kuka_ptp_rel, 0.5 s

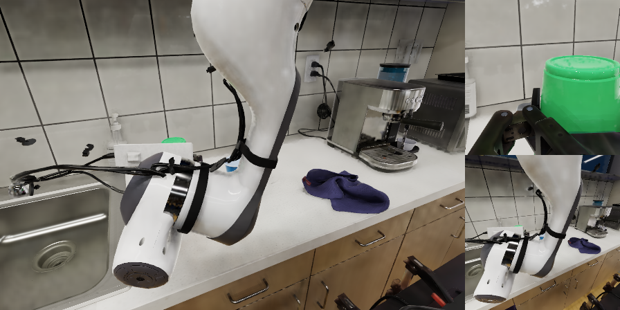R joints 26 36 19 -123 -120 90 -28, 606 268 196, 93 -36 4, -36 -93 1, 68. Camera 46 371 451, 82 -38 -43, -42 -91 -1

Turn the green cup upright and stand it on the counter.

PTP_REL {A1 -2.42, A2 -9.64, A3 4.63, A4 -4.12, A5 11.16, A6 2.58, A7 -2.17}
GRIP(68.0)
